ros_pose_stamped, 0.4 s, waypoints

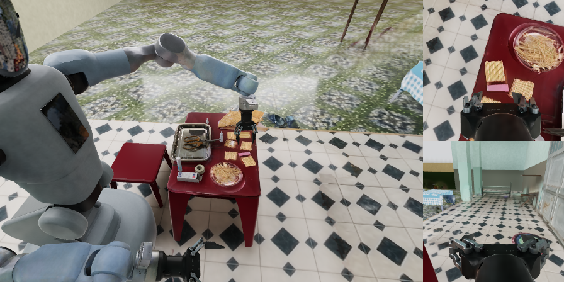R 543 -205 160, 96 15 -26, 16 -99 2, 103. L 616 394 64, 6 -25 -97, -97 -24 0, 68. Camera 521 -424 827, -7 73 -68, 100 9 0
right_pose: {position: {x: 0.5434, y: -0.2046, z: 0.1599}, orientation: {x: -0.790, y: -0.069, z: -0.608, w: 0.041}}
right_gripper: {position: 0.1034}
left_pose: {position: {x: 0.6162, y: 0.3937, z: 0.0643}, orientation: {x: 0.781, y: -0.611, z: 0.102, w: 0.081}}
left_gripper: {position: 0.0678}

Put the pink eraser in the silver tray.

left_pose: {position: {x: 0.6165, y: 0.3784, z: 0.0077}, orientation: {x: 0.799, y: -0.587, z: 0.103, w: 0.079}}
left_gripper: {position: 0.0686}
